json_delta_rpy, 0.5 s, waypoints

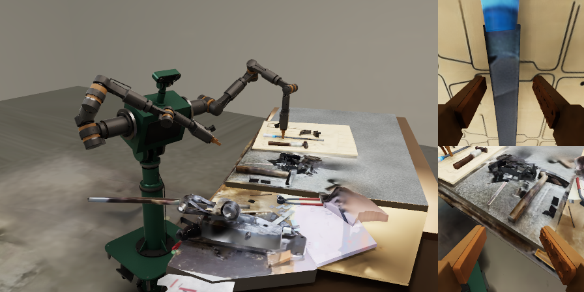R 551 8 166, 40 71 -59, 87 -49 -1, 45. L 496 630 37, -1 -1 -100, -53 85 0, 40. Base. Camera 1771 -1212 774, -66 67 -34, 71 70 0

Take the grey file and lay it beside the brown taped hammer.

{"right": {"position": {"x": 0.2, "y": -0.1, "z": 0.0}, "rotation": {"roll": 0.0, "pitch": 0.0, "yaw": -0.1}}, "left": {"position": {"x": 0.3, "y": 0.5, "z": 77.5}}}
